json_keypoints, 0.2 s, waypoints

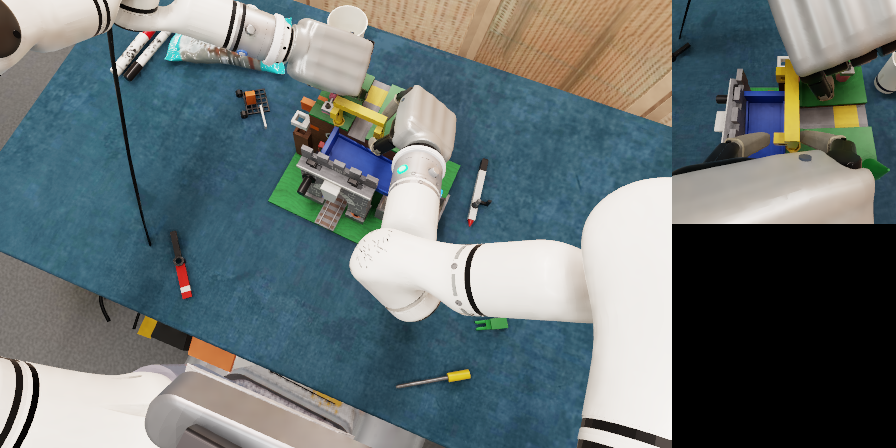R 456 22 187, 2 63 -77, 100 -5 -1, 27, tips -4 72 125, -2 123 132, -9 86 77, -27 86 72, -46 90 69. L 511 110 166, 28 5 -96, 13 -99 -1, 19, tips -2 74 133, 0 118 140, 10 86 85, 28 87 81, 46 93 78. Camera 132 -46 767, 28 11 -95, 39 -92 0
{"right": {"points": [453.7, -53.9, 280.2, 432.3, 23.4, 187.8, 479.7, 21.1, 187.1], "thumb": [-3.8, 72.1, 125.0], "index": [-2.3, 123.5, 131.8], "middle": [-8.9, 86.0, 77.1], "ring": [-26.8, 85.6, 72.1], "little": [-45.8, 90.4, 68.8]}, "left": {"points": [476.7, 104.7, 280.7, 513.5, 90.8, 165.7, 508.4, 129.6, 166.0], "thumb": [-1.9, 74.2, 133.2], "index": [-0.1, 118.4, 140.1], "middle": [9.7, 85.8, 85.1], "ring": [27.7, 87.1, 80.6], "little": [46.3, 93.3, 77.8]}}

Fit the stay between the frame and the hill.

{"right": {"points": [453.9, -54.1, 283.4, 430.3, 23.9, 190.9, 486.4, 20.3, 190.7], "middle": [-8.9, 86.0, 77.0]}, "left": {"points": [478.1, 104.3, 284.4, 516.7, 86.0, 169.7, 509.8, 133.3, 169.8], "little": [46.3, 93.3, 77.9]}}
